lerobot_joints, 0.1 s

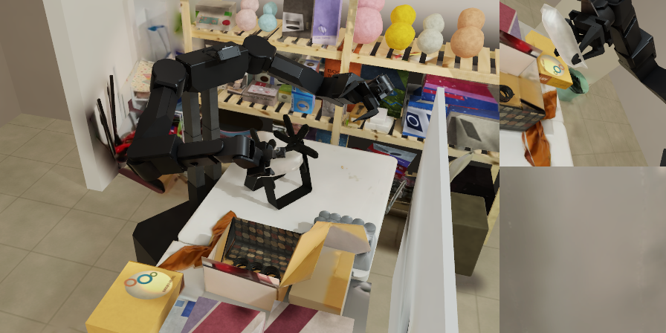R joints -66 40 55 -86 -106 -1 75, 616 -125 363, 4 74 -67, 61 -55 -57, 47. L joints 62 -38 -34 71 126 -16 -84, 632 191 478, -1 -98 -21, -69 -14 71, 89. Torso joints 80. Base. Camera 1568 -965 1233, -65 51 -56, 62 79 0
{"right_j1.pos": -66.3, "right_j2.pos": 39.9, "right_j3.pos": 54.9, "right_j4.pos": -85.6, "right_j5.pos": -106.0, "right_j6.pos": -1.0, "right_j7.pos": 75.1, "right_grip.pos": 47, "left_j1.pos": 62.4, "left_j2.pos": -38.4, "left_j3.pos": -33.6, "left_j4.pos": 70.7, "left_j5.pos": 125.9, "left_j6.pos": -16.2, "left_j7.pos": -84.0, "left_grip.pos": 89, "t1.pos": 80.0, "forward.pos": 0.0, "left.pos": 0.0, "turn_left.pos": 0.0}

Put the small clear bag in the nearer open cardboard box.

{"right_j1.pos": -68.8, "right_j2.pos": 41.7, "right_j3.pos": 60.1, "right_j4.pos": -83.9, "right_j5.pos": -99.0, "right_j6.pos": -2.0, "right_j7.pos": 79.7, "right_grip.pos": 36, "left_j1.pos": 62.4, "left_j2.pos": -38.6, "left_j3.pos": -33.6, "left_j4.pos": 70.7, "left_j5.pos": 126.0, "left_j6.pos": -16.3, "left_j7.pos": -84.0, "left_grip.pos": 90, "t1.pos": 80.0, "forward.pos": 0.0, "left.pos": 0.0, "turn_left.pos": 0.0}
